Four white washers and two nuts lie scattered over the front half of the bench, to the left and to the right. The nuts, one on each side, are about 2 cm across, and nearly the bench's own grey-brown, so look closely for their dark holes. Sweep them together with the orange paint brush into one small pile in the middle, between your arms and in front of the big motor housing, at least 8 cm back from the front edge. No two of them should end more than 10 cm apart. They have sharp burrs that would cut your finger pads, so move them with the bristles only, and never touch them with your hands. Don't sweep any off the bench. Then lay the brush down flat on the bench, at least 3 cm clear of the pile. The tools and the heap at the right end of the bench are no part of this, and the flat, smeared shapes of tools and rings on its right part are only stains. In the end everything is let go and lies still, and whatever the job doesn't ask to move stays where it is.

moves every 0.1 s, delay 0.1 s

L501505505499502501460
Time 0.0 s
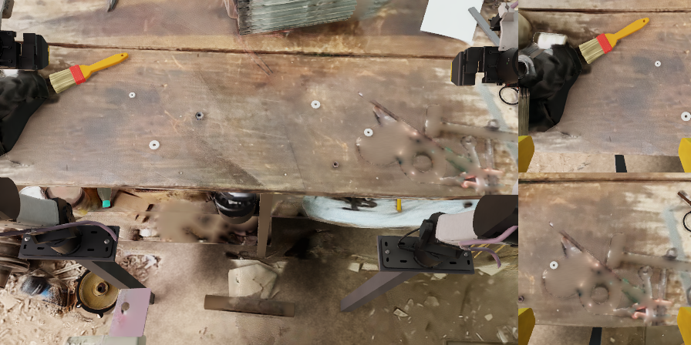C566 R611677379501588548600499500094 L390675385499587549600502499094

L502510510498505502460
L503520519496510503479
L506528526494514504500
L506528524494514504500
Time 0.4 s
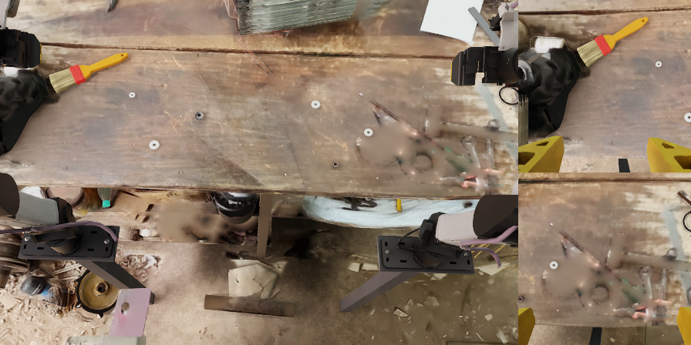C566 R611677379501588548600499500094 L390679390501589546600504492052

L507528524494515505500
L507528526495516505500
L507529526495516505500
L507532527493517506500
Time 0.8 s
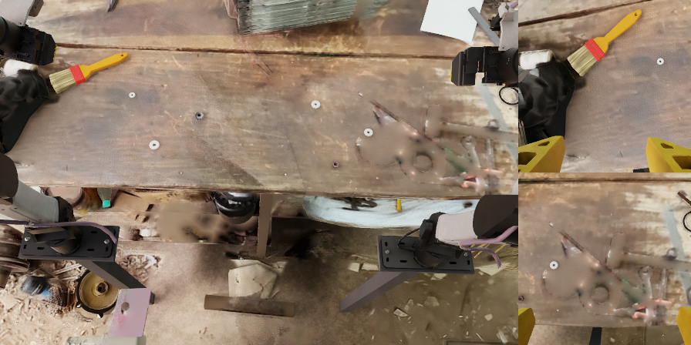C566 R611677379501588548600499500094 L392687398503591542597507479052

L508532527493517506500
L507530527494517506500
L506528529495517506500
L506526531496518506500
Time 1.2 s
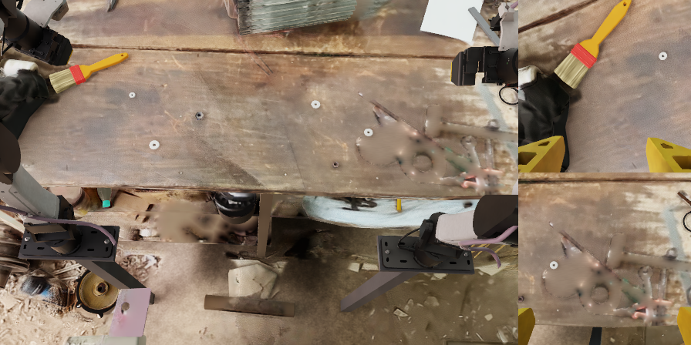C566 R611677379501588548600499500094 L395699406505595532592508462052

L506522532498517506500
L506520533498517506500
L506520534498518506500
L505520533498517506500
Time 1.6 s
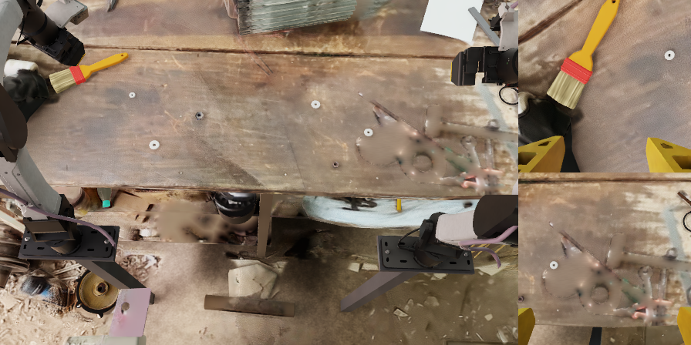C566 R611677379501588548600499500094 L397710415506597524584509446052

L506522533498518506500
L506523535498518506500
L506522534498518506500
L506524532497518506500
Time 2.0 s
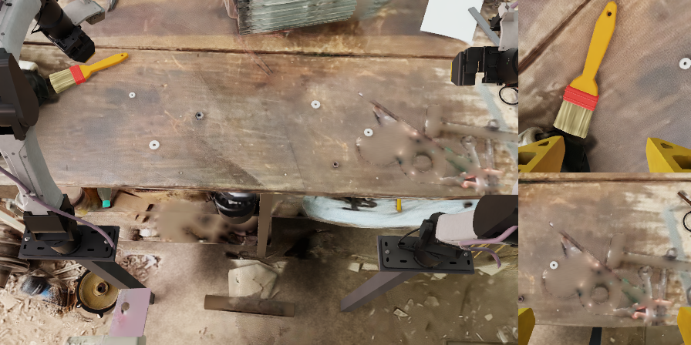C566 R611677379501588548600499500094 L399719425505598519573509432052

L506525531496518506500
L506523531496517506500
L505523526496515505500
L504521520497512504500
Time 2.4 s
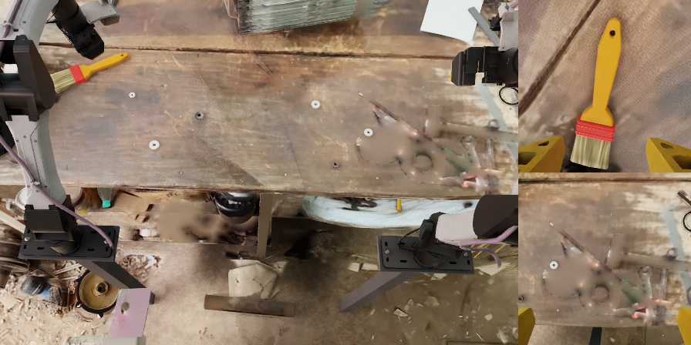C566 R611677379501588548600499500094 L402728434503599512560508420052

L503518515498509503500
L502514512499508503500
L502511510499506502500
L502508508499505502500
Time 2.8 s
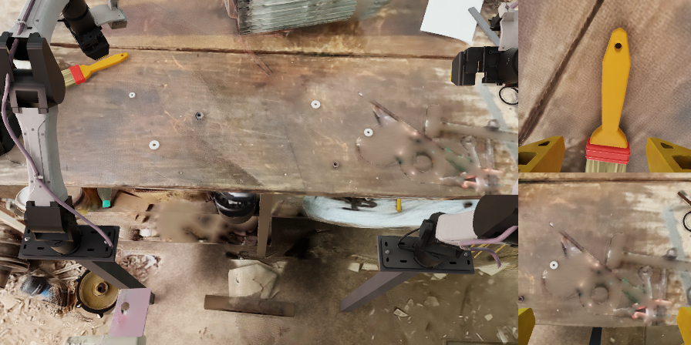C566 R611677379501588548600499500094 L402735438501600508553507415052

L502508506499504501500
L502508505499503501500
L502509504
L502509503499502501500
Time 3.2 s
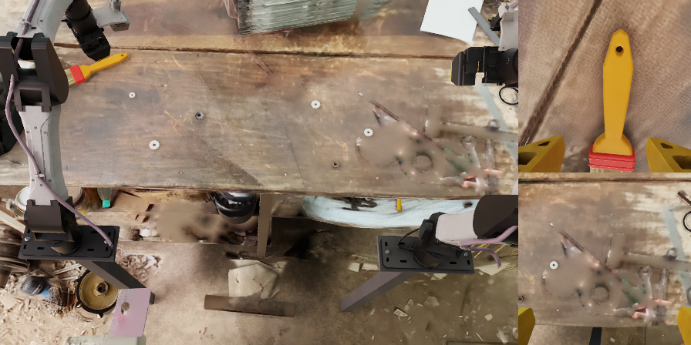C566 R611677379501588548600499500094 L402737439500600507550506414052

L502509502498502501500
L502508502
L502506503
L502502503
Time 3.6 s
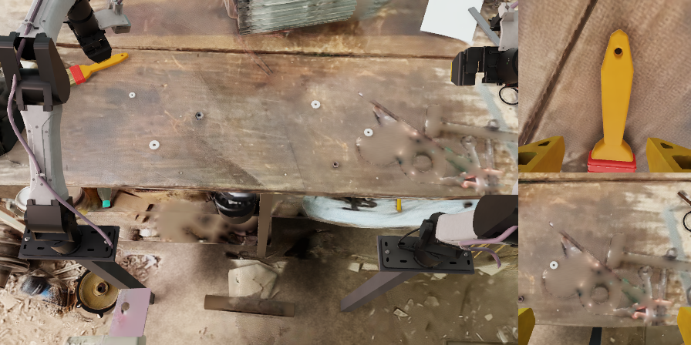C566 R611677379501588548600499500094 L403739439500600505549504413052

L502500503
L502500504
L502500503
L502501503
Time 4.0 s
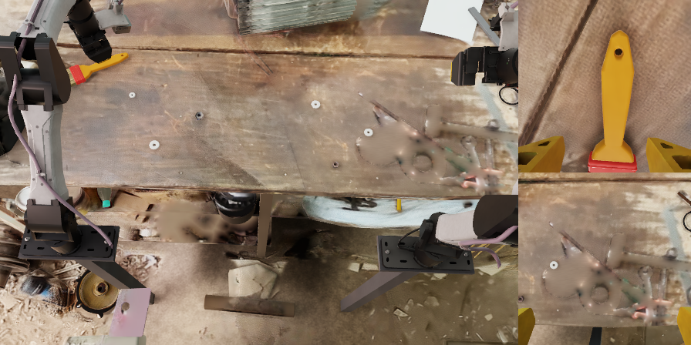C566 R611677379501588548600499500094 L403739439500600505549505413052

L501502501
hold
hold
hold
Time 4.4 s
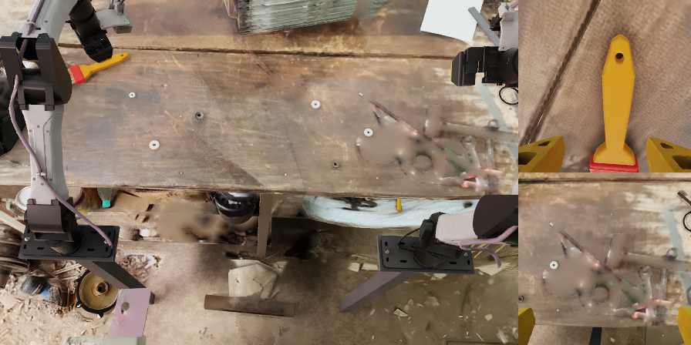C566 R611677379501588548600499500094 L403740440499600505548505413052

hold
L501511498498500500500
L502522496496501500500
L502529494494501500500
L502531492494501500500
L501527492494500500500
L500522492495500500500
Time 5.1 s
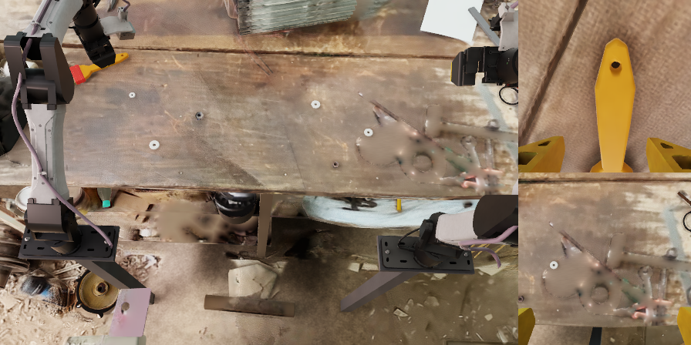C566 R611677379501588548600499500094 L404746439499600501548502412052

L500518494497500500500
L500517494
L500514493
L501509494
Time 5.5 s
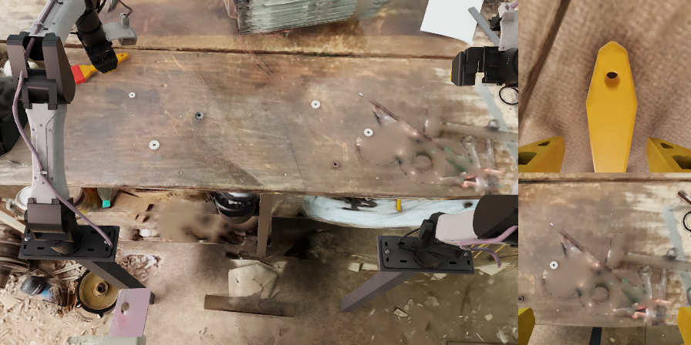C566 R611677379501588548600499500094 L404751439499600500548500412052

L500505495
L500504496
L500504496
L500504496
L501504496
L500504496
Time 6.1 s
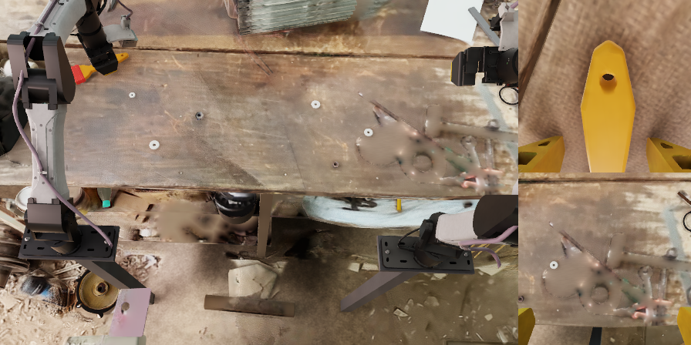C566 R611677379501588548600499500094 L403752438499600499548500412052

L500504496498500499460
L501504496498500499460
L501504496498500499470
L501503497498500499477
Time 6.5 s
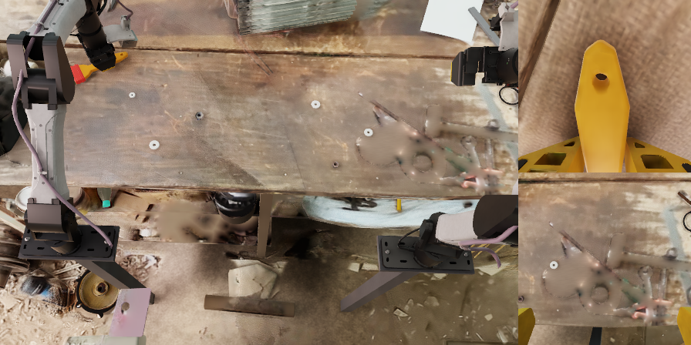C566 R611677379501588548600499500094 L403752438499600500547500412023

L501503497498500499477
L501503498498500499477
L501497498
L501490499
L500476501500498500490
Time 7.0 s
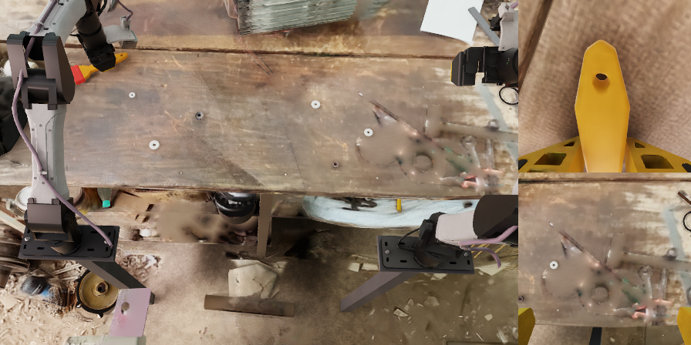C566 R611677379501588548600499500094 L404752437499600498547498412023

L499462506503495501490
L496456511507489503490
L493456514510483504490
L490464511510477506490
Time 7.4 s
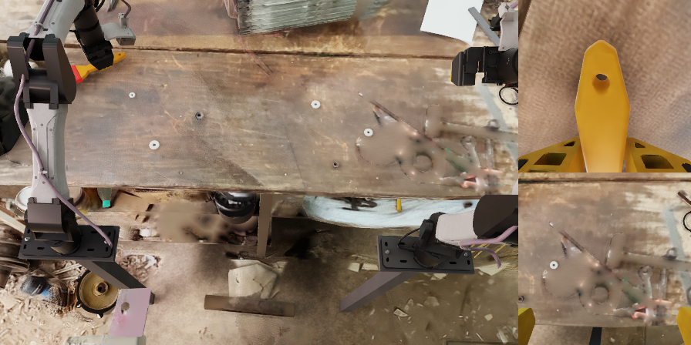C566 R611677379501588548600499500094 L404746434499600492551493414023

L488466509510473507490
L487464508511471508490
L486462507511470509490
L486460505512470509490
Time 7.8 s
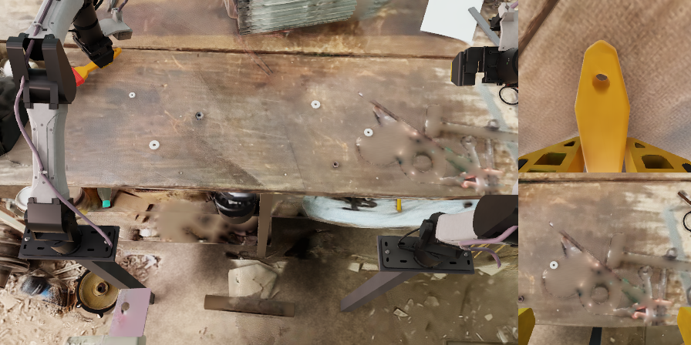C566 R611677379501588548600499500094 L402745434496600492569497428023

L485458504513470509490
L485457504514470509490
L485458504514470509490
L484460505515469509490
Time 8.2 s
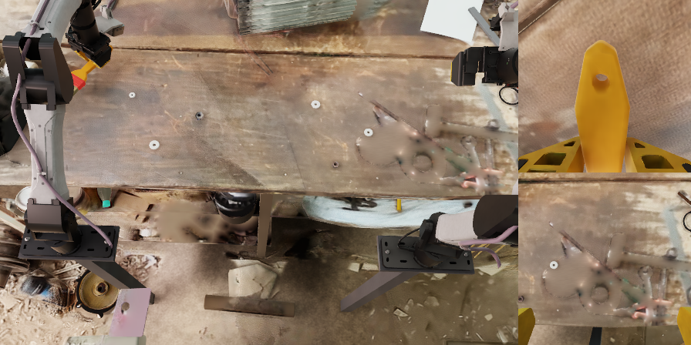C566 R611677379501588548600499500094 L400742432491599492586504449023

L484462504515469509490
L483462503515469509490
L483461503515469509490
L483461504516469509490
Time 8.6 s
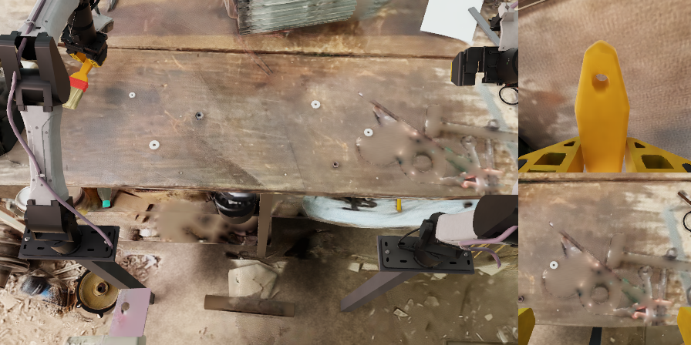C566 R611677379501588548600499500094 L397741430486599493596512474024

L482461504517469509490
L481461503517469509490
L481461502517470509490
L481462502518470509490
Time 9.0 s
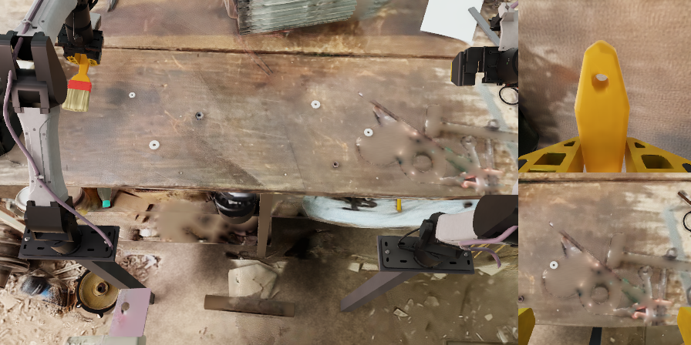C566 R611677379501588548600499500094 L395738429480598494598520501024

L480462501518469509490
L479462500518469509490
L479463501519469509490
L479463501520469509490
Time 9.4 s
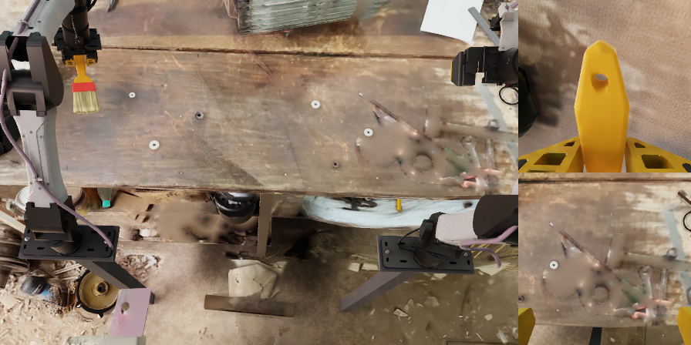C566 R611677379501588548600499500094 L393737427475597496593525528024

L479463500520469509490
L479463500520469509490
L479463500520470509490
L478463499520470509490
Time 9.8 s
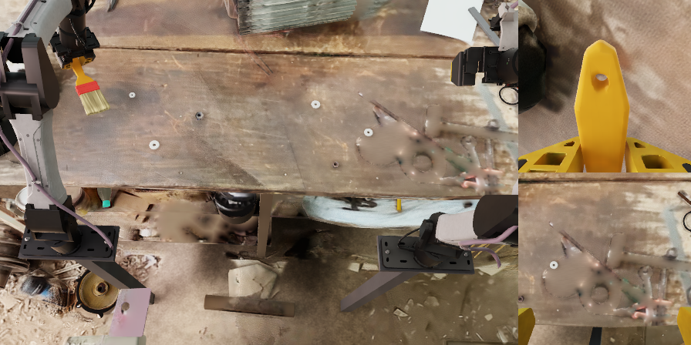C566 R611677379501588548600499500094 L390735425470595498580526553024

L478463499520470509490
L478462499521470509490
L479462499522470509490
L479463499522471509490
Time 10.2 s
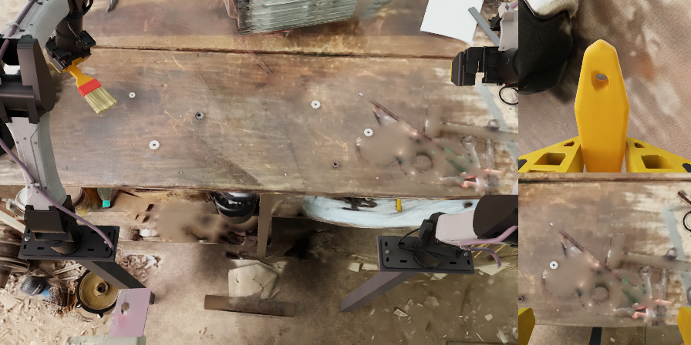C566 R611677379501588548600499500094 L387733422465594499562524574024

L480464499521473509490
L481466500519477508490
L482467500519478508490
L482467500519478508490
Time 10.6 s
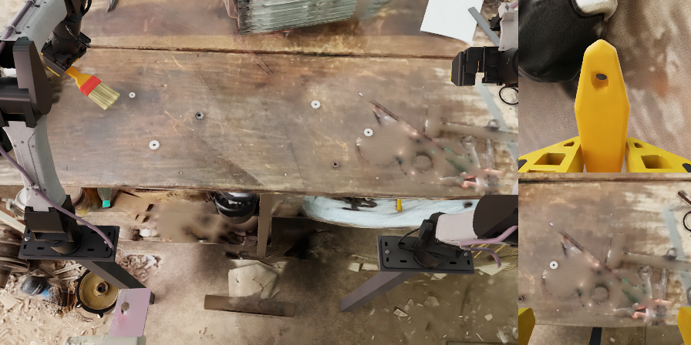C566 R611677379501588548600499500094 L385732420461592500543518588024

L483467501517481507490
L484467502516484507490
L484468502516486506490
L485469503514489506490
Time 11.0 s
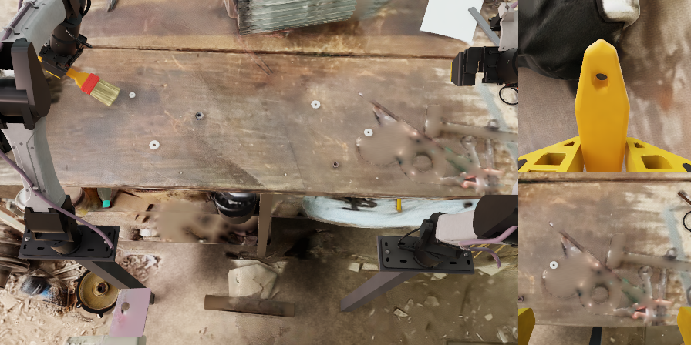C566 R611677379501588548600499500094 L384731419458591501529513595024

L486468504512492506490
L487469505511495505490
L488469505510496505490
L488470505510496505490
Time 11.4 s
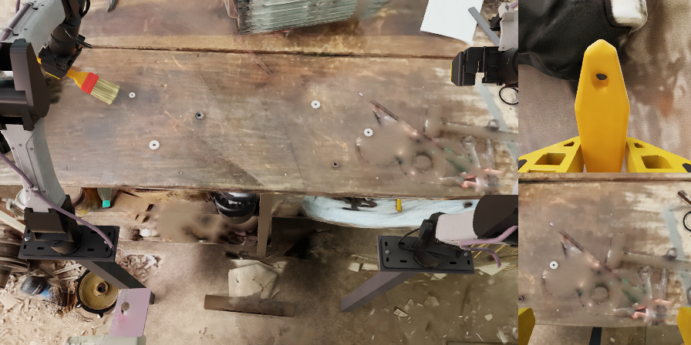C566 R611677379501588548600499500094 L383731419457590501525511596024

L488470506510496505490
L490473505509497504490
L493481505507498503490
L497489505504499502490
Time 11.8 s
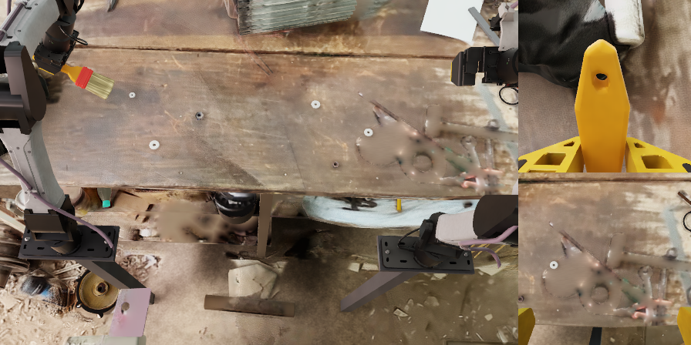C566 R611677379501588548600499500094 L381725419454589505522505598024

L499496504
L500498504
L501500502
L501501501
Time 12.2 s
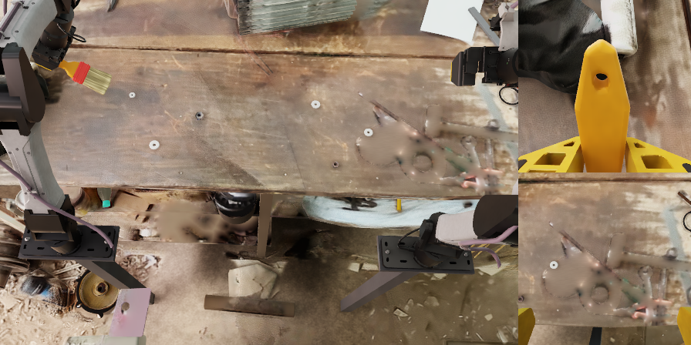C566 R611677379501588548600499500094 L380723420453588508521502598024

L501503500
L501503500
L501503500
L501503500
L501503500
L501502500
L501502500
L501503500
L501503500
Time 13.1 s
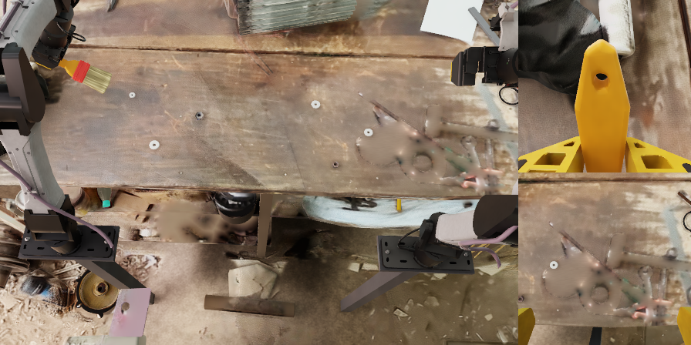C566 R611677379501588548600499500094 L380722420453588508521502598024

L501503499
L501510500
L502516502499501499490
L504531502
L506544499496502499490
L506541494494502499490
L508537492494502499490
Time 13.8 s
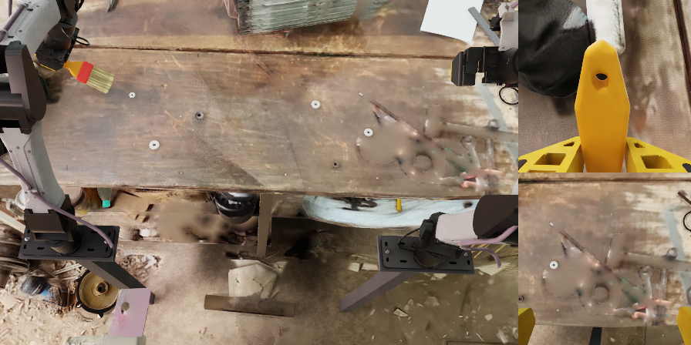C566 R611677379501588548600499500094 L380729423453588510521499598024

L512534493496502499490
L520528492497502499490
L526525488496501499490
L536523485495501499490
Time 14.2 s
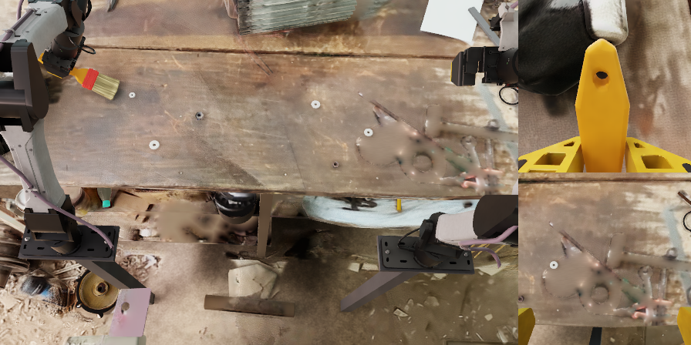C566 R611677379501588548600499500094 L382735423453588511522500598024

L539520485495500499490
L542519483496499499490
L542517483496498500490
L543516482497498500490
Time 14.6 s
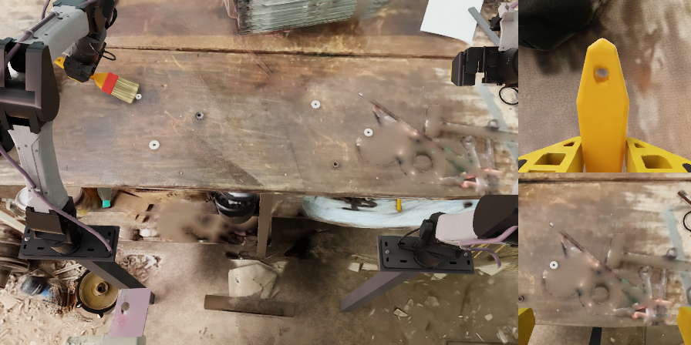C566 R611677379501588548600499500094 L395737421454588511524500597024

L543516483497498500490
L543515485
L543514486
L545513489499500500490
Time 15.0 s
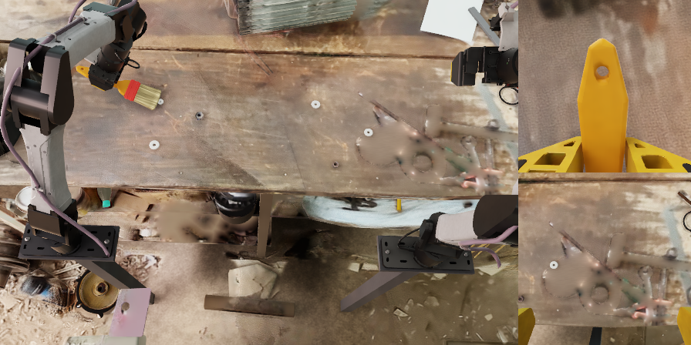C566 R611677379501588548600499500094 L409739417453588510524502597024

L545513491499501500490
L545512494499504500490
L545512497499507500490
L531510497498505500490
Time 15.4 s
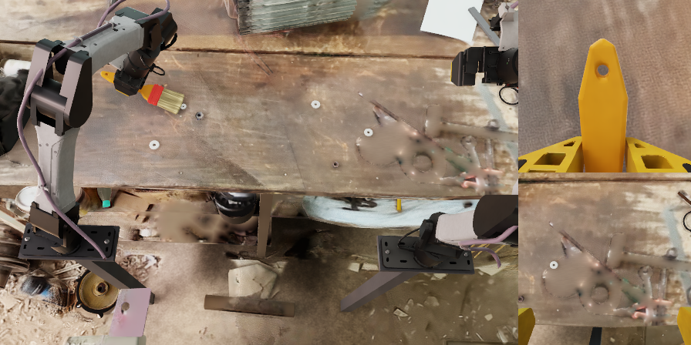C566 R611677379501588548600499500094 L423741415453588512527501596024

L531509498497508500490
L535508499497510500490
L530508499498510500490
L535507495497511500490
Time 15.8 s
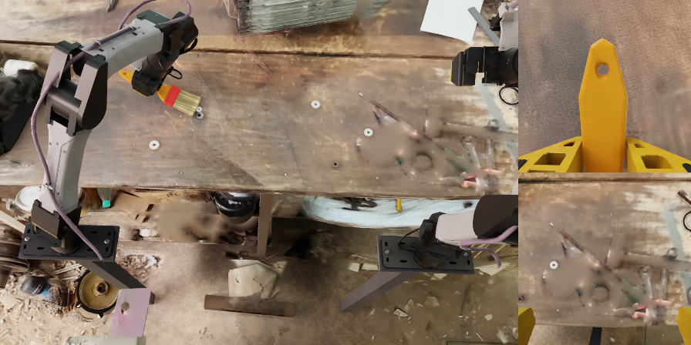C566 R611677379501588548600499500094 L434743416455588516535501594024

L537507493497511500490
L529506494497508500490
L531507489497507501490
L533507486497505501490
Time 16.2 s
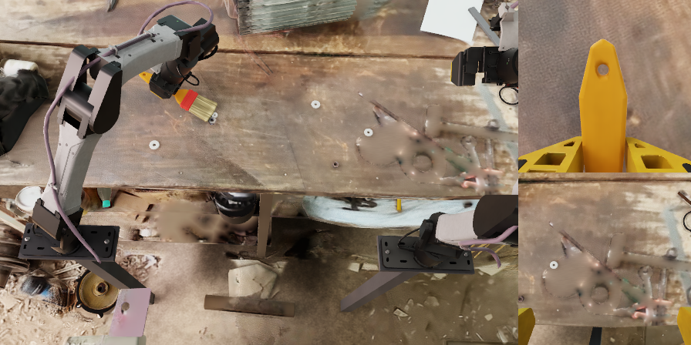C566 R611677379501588548600499500094 L444743415456588520543501590024

L539507482498503500490
L542508479
L539508479
L534508481
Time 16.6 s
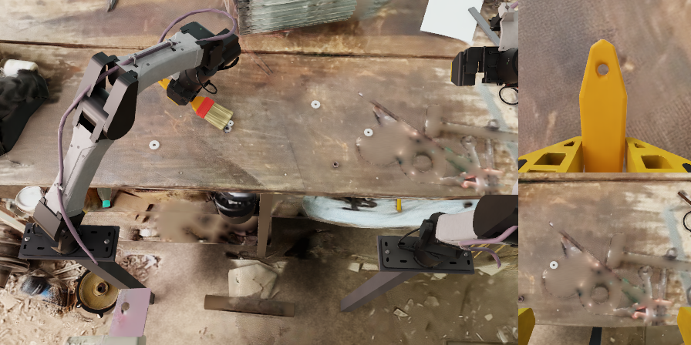C566 R611677379501588548600499500094 L456743410456587521548502588024

L524503486
L517498489
L506484495499500499490
L498473500500501499490
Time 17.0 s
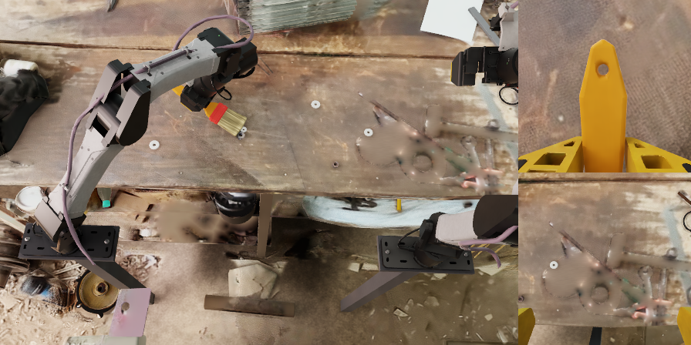C566 R611677379501588548600499500094 L463742406456587521547503588024

L493468505503507499490
L491464508507512498490
L488461510510518498490
L485460510512521500490
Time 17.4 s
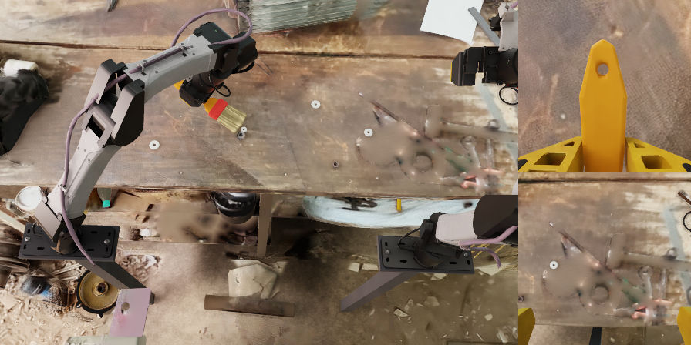C566 R611677379501588548600499500094 L463735408461587529554496584024

L483466508511524503490
L482472505510525505490
L482477503510525506490
L483478501510525507490
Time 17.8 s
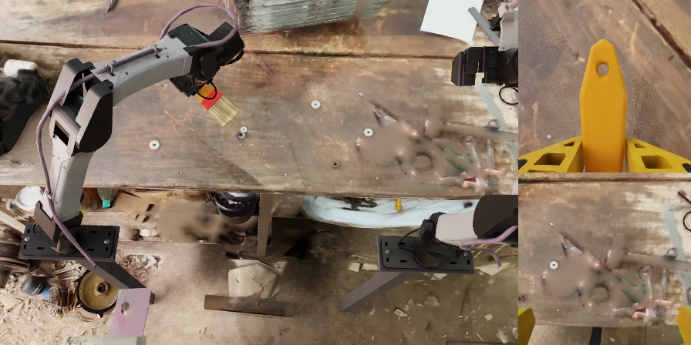C566 R611677379501588548600499500094 L462728412473583548569482570024

L484479499511525507490
L485481497511525507490
L485484495510525507490
L487486494510525508490
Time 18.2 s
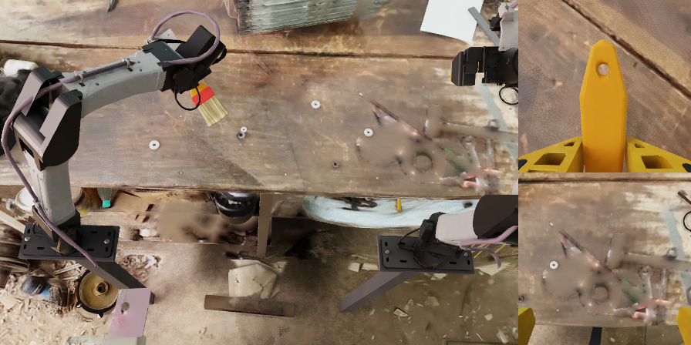C566 R611677379501588548600499500094 L461723414487574566583472548024

L489487492510526507490
L492489489509526506490
L493490486509527506490
L495490486510527506490
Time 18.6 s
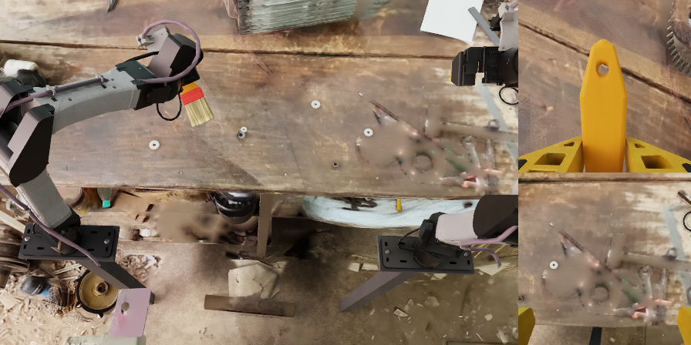C566 R611677379501588548600499500094 L458718413503563577592467523024

L496492484510527505490
L498493482510528505490
L499494479510528505490
L500494478511528504490
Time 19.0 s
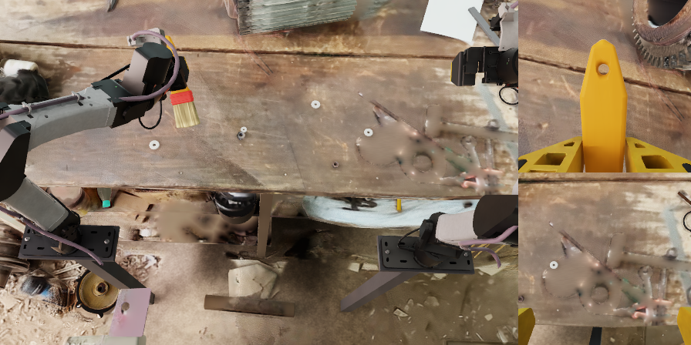C566 R611677379501588548600499500094 L456714411521552582594467497024

L500494476511528503490
L501496476510527503490
L503498479508523503490
L504499481507520502490
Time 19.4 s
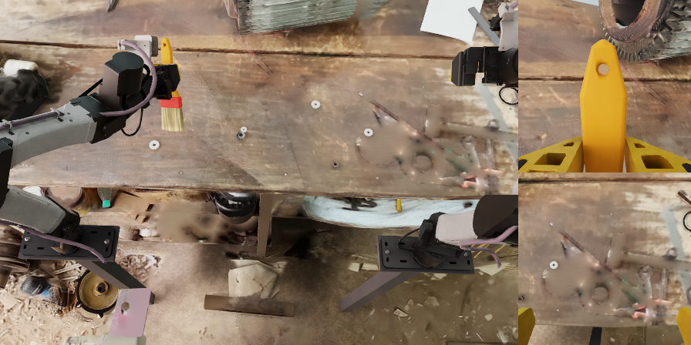C566 R611677379501588548600499500094 L455711407539543582591469473024

L504499482506518502490
L502498482506516501490
L502496482507515500490
L502498484505512500490
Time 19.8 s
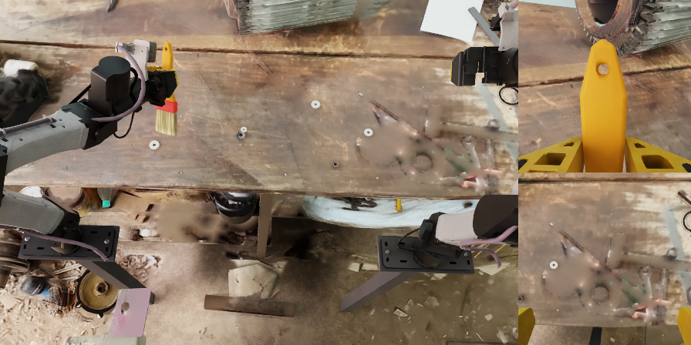C566 R611677379501588548600499500094 L455711404550539578587472459024

L501499485505512501490
L501499485505512500490
L500499487504510500490
L502499488503508500490
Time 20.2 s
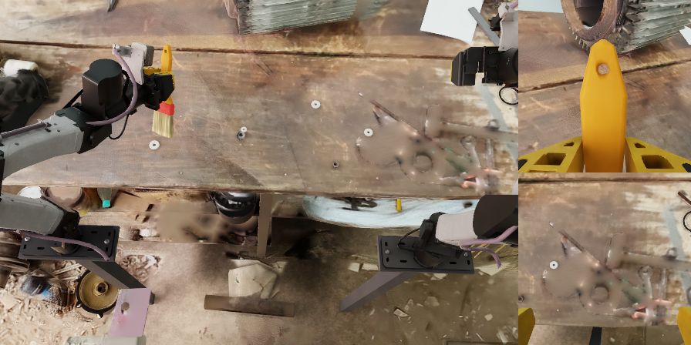C566 R611677379501588548600499500094 L454710402556535575583473451024

L502499490502506500490
L501500491502505500490
L500500491502504500490
L500500492502504500490
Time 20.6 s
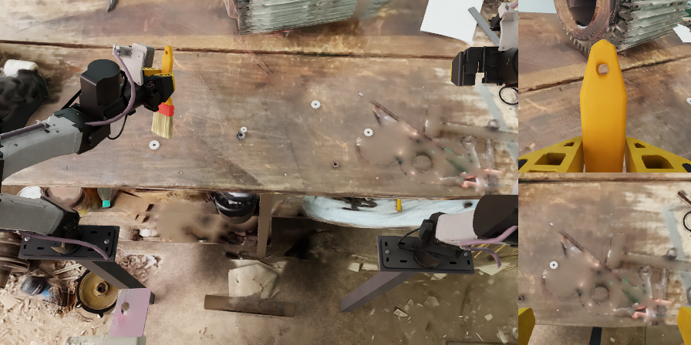C566 R611677379501588548600499500094 L455710401558535574581474448024

L500499494501503500490
L500499497
L500500498
L500502499
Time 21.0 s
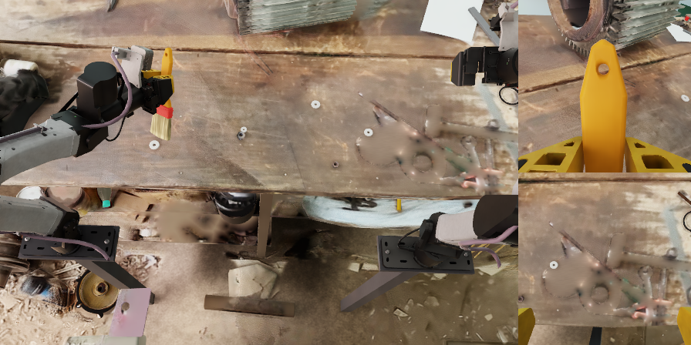C566 R611677379501588548600499500094 L455709399560534572580474445024

L500502499
hold
hold
L499497498501502500490
L499494496503504500490
